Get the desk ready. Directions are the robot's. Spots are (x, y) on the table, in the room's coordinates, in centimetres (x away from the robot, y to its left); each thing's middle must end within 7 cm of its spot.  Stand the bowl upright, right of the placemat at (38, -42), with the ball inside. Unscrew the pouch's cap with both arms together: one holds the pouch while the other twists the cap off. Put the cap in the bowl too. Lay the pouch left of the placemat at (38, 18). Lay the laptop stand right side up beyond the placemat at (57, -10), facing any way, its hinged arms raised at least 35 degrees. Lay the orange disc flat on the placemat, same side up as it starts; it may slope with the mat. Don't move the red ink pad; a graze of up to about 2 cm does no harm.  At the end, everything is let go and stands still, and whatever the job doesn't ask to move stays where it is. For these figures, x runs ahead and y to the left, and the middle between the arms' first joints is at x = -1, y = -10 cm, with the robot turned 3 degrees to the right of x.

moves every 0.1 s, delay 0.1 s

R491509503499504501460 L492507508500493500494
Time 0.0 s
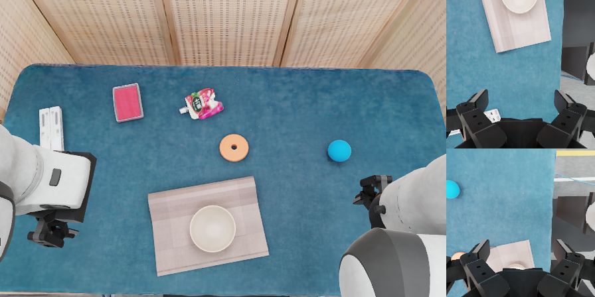C568 R559640267502600500495500400085e551556149 L436640278502600499493499400085e427556161

R483518505499509502460 L484513516500486500494
R476525508498511502460 L478519522499484500500
R476525508499511502463 L479518523499484500500
R477523508499511503471 L480515522500484501500
R477524508498511503480 L480516521500483501500
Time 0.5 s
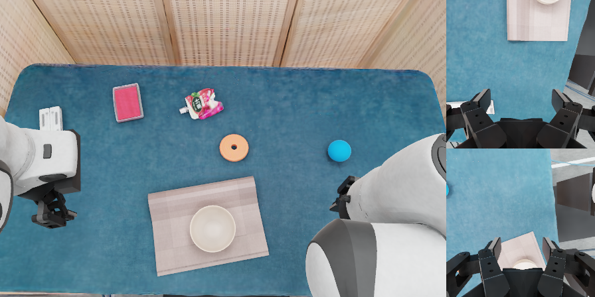C568 R550650270498600497477497403052e551554156 L427648286502600499519499402079e429552171

R477524508498511502489 L479517521500483501500
R476523509498511502500 L480517522500484500500
R476523508498511502500 L479516522500483500500
R477524507498511502500 L480516521499483500500
R476524508498510502500 L480517522499484501500
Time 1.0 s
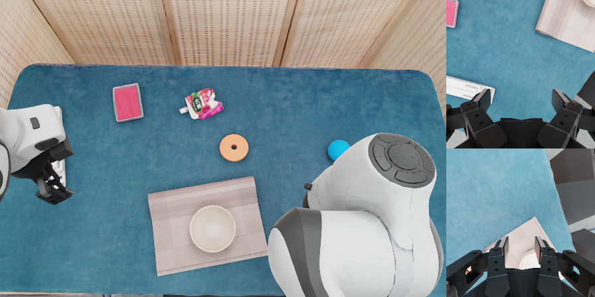C568 R538662274493600494458492410036e550550168 L416656297502600500550499413079e430549187

R476523508497510502500 L480517522500484501500
R477523509497511502500 L479517522500483501500
R477523509497511502500 L479516521500483500500
R476523508498511502500 L479516522500483500500
R475523508497511502500 L480517522500483500500
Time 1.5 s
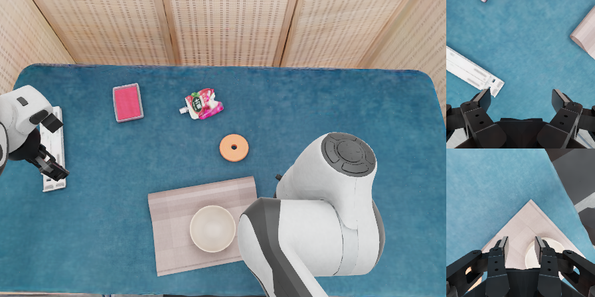C568 R526675278488599491441486421036e549549183 L405665308501600500575499433079e427549204

R476523508497511502500 L480517521499484500500
R476524509497511501500 L480517522499484500500
R476523509497511501500 L479517523500483500500
R475523508496511502500 L479517522500483500500
R477523508497511502500 L479517521500483500500
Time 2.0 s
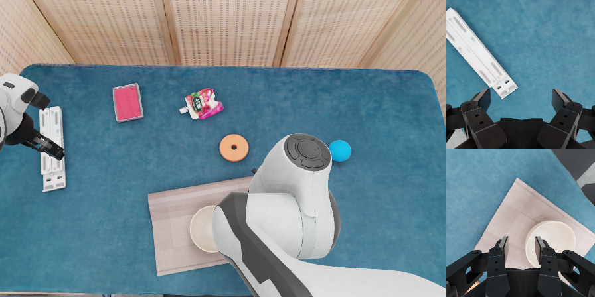C568 R514687281484598488426480436036e548551200 L394674320501600500592499461079e423553220

R478523508497510501500 L480517522500483500500
R483517505498507501500 L480517522500484500500
R488510505498504501500 L480517522500484500500
R497502503 L480516521500484501500
L482515519500486500500
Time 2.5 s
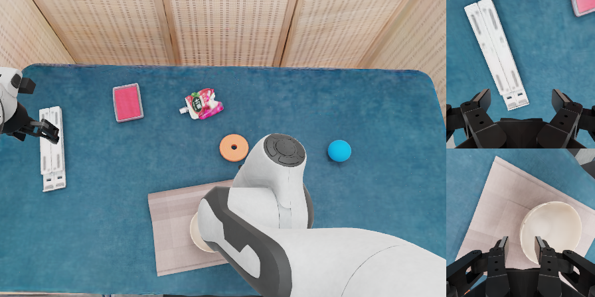C568 R506696284480597487419476447036e547554212 L384683331500600500600500491079e419559234

L488511513500490500500
L490508511500492500500
L492506509500492500500
L492507510499493500500
L493507508499495500500
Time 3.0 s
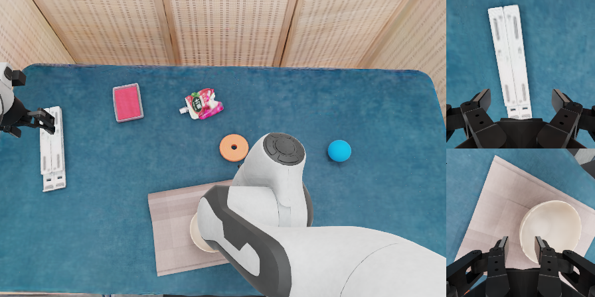C568 R506696284480597486419476447036e547554212 L377688337500600501600500510079e416565242

L495505506500496500500
L497503504500497500500
L496503504500497500500
L496504505500496500500
L496505505500496500500
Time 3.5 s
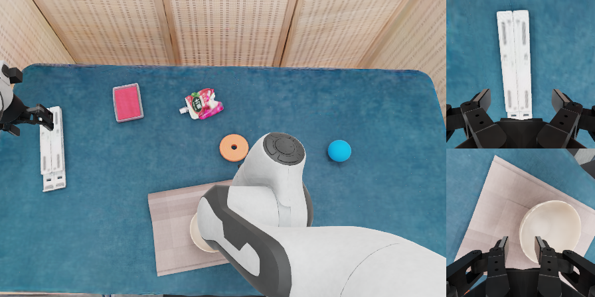C568 R506696284480597486418476447036e547554212 L375690340500600501599500517079e415567245

L497504503
L498502503
hold
hold
hold
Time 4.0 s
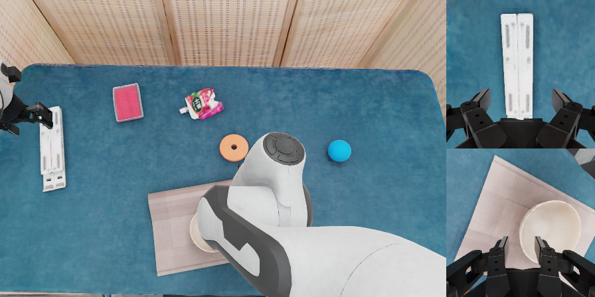C568 R506696284480597486418476447036e546554213 L374691341500600501598500519079e415568246

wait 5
R497515498
R494530496
R494530497
R497520499
R498509501
R498507500501500500464
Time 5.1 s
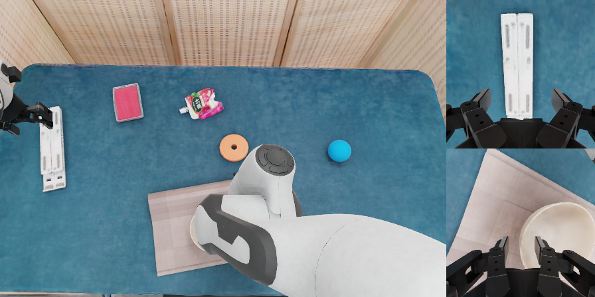C568 R504706283480597486418476447036e545558220 L374692341500600501598500519079e415569247

R499505500500500500464
R500501501500500500467
R501499501500500500476
R501501500500500500484
R501501500500500500493
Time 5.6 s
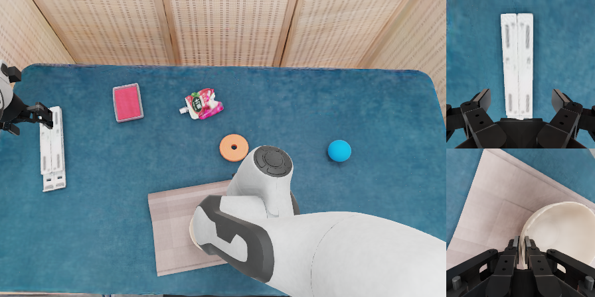C568 R504707283480597486418476447007e545558221 L374692341500600501598500519079e415569247

R501495500500500500494
R501489501501499500494
R513483503501492499494
R525483504502485499494
R534490506501482499494
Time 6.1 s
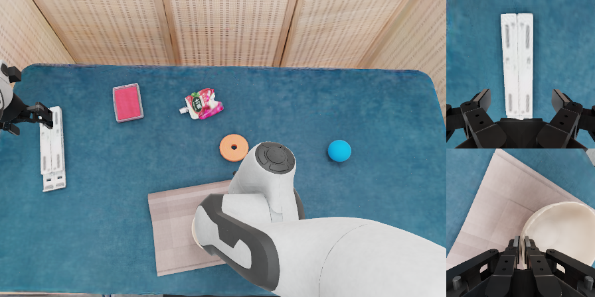C568 R507703284482597486423478440006e546557218 L374692341500600501598500519079e415569247

R533495506501481499494
R530498505501482499494
R530497507502482499494
R532498507501481499494
R532499507500481499494
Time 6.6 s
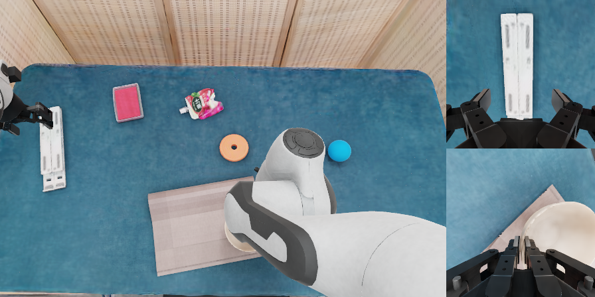C568 R524700287490598484448481417006e550555216 L374692341500600501598500519079e415569247

R530499507500481499494
R531500507500481499494
R530500507499482499494
R531500507499482500494
R531499508499481500494
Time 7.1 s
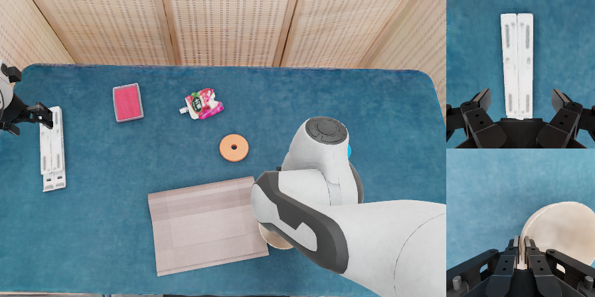C568 R540700290498598482481482404006e554556217 L374692341500600501598500519079e415569247

R531500507499481500494
R530501507498481500494
R530502507498482500494
R531503507498482500494
R527504507498484500494
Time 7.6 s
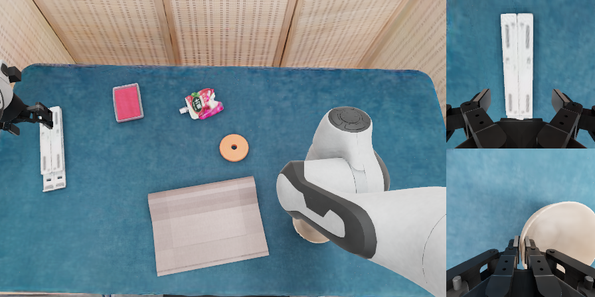C568 R557700293505598480516479403006e558557220 L374692341500600501598500519079e415569247

R517504505498490500494
R511508504499493500494
R508510502499493500494
R509511502499495500494
R507509503499496500494
